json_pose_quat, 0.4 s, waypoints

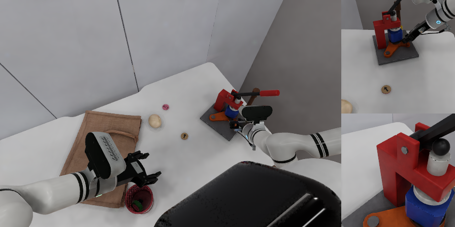R 321 -359 52, 62 -28 -73, -40 -92 1, 28. L 264 49 232, 9 -70 -71, -99 -12 0, 58. Camera 103 65 776, 45 -23 -86, -46 -89 0
{"right": {"position": [0.321, -0.359, 0.052], "rotation": [0.079, 0.910, -0.190, 0.359], "gripper": 0.028}, "left": {"position": [0.264, 0.049, 0.232], "rotation": [0.253, 0.693, -0.612, 0.286], "gripper": 0.058}}

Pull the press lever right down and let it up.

{"right": {"position": [0.300, -0.356, 0.109], "rotation": [0.091, 0.899, -0.313, 0.291]}, "left": {"rotation": [0.254, 0.693, -0.611, 0.286], "gripper": 0.059}}
